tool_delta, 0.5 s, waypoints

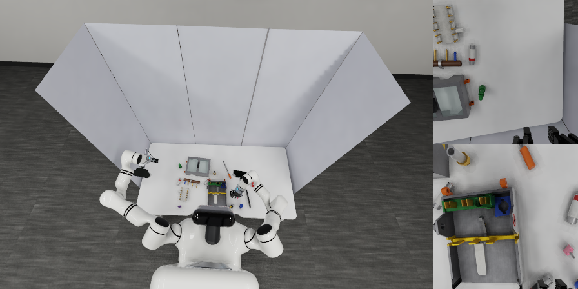R 142 1395 374, -19 98 -8, 98 18 -6, 18. L -401 1183 557, 1 92 39, -99 -5 15, 28. Camera 1504, 1 87 50, 100 -1 0

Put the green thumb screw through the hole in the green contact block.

R500500500500500500501 L494410675505471499501
